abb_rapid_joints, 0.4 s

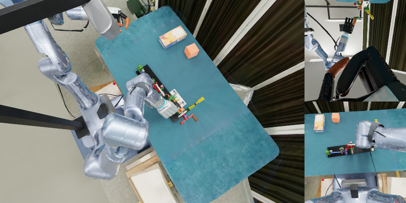R joints 131 -52 -2 -97 120 68 -13, 381 -95 275, 76 48 -43, 23 -83 -51, 15, tips -34 96 110, -57 110 137, -43 77 79, -57 76 66, -73 78 56. L joints -33 -18 14 -108 -80 -76 -269, 332 305 402, 11 -99 -3, 99 11 1, 24, tips 13 95 118, 35 122 141, 30 83 80, 44 81 69, 59 84 56. Camera 197 -224 1051, 12 20 -97, 87 -50 0
T_ROB_R: MoveAbsJ [130.9,-51.9,-2.3,-97.0,119.9,68.0,-12.7], vmax, fine, tool0;
T_ROB_R: g_MoveTo 15.2;
T_ROB_R: Set_thumb [-34.1,96.0,110.0];
T_ROB_R: Set_index [-57.4,110.5,137.4];
T_ROB_R: Set_middle [-42.6,77.1,78.7];
T_ROB_R: Set_ring [-56.9,76.2,66.1];
T_ROB_R: Set_little [-72.6,78.1,56.4];
T_ROB_L: MoveAbsJ [-33.4,-17.9,14.0,-107.9,-80.1,-75.6,-268.7], vmax, fine, tool0;
T_ROB_L: g_MoveTo 24.0;
T_ROB_L: Set_thumb [12.9,94.7,118.2];
T_ROB_L: Set_index [34.8,121.9,140.9];
T_ROB_L: Set_middle [30.0,83.4,79.8];
T_ROB_L: Set_ring [44.4,81.4,69.3];
T_ROB_L: Set_little [58.5,84.3,56.3];

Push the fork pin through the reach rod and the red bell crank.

T_ROB_R: MoveAbsJ [133.1,-56.8,0.2,-94.2,124.6,66.6,-5.1], vmax, fine, tool0;
T_ROB_R: g_MoveTo 0.0;
T_ROB_R: Set_thumb [-34.1,96.0,110.2];
T_ROB_L: g_MoveTo 27.7;
T_ROB_L: Set_thumb [12.9,94.8,118.0];
T_ROB_L: Set_index [34.8,121.5,140.8];
